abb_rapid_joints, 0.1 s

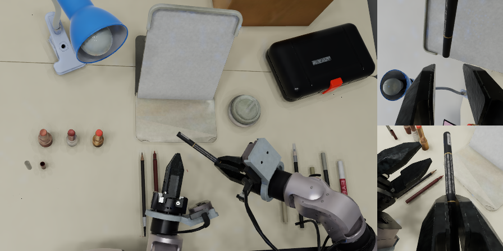R joints -42 -48 16 -23 63 65 11, 303 -35 135, 42 69 -58, 83 -56 -6, 9. L joints -48 29 -88 -18 -5 74 71, 311 46 122, 97 -15 21, 20 -11 -97, 28. Camera 142 206 874, 29 -23 -93, -2 -97 23
T_ROB_R: MoveAbsJ [-42.3,-48.2,16.4,-22.9,62.6,64.9,10.6], vmax, fine, tool0;
T_ROB_R: g_MoveTo 8.6;
T_ROB_L: MoveAbsJ [-48.0,29.4,-87.5,-17.5,-5.3,73.5,70.6], vmax, fine, tool0;
T_ROB_L: g_MoveTo 28.0;

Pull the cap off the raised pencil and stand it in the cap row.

T_ROB_R: MoveAbsJ [-42.2,-48.0,16.3,-23.3,63.1,65.3,10.1], vmax, fine, tool0;
T_ROB_R: g_MoveTo 0.0;
T_ROB_L: MoveAbsJ [-47.9,29.2,-87.1,-16.6,-4.8,73.5,71.0], vmax, fine, tool0;
T_ROB_L: g_MoveTo 27.6;
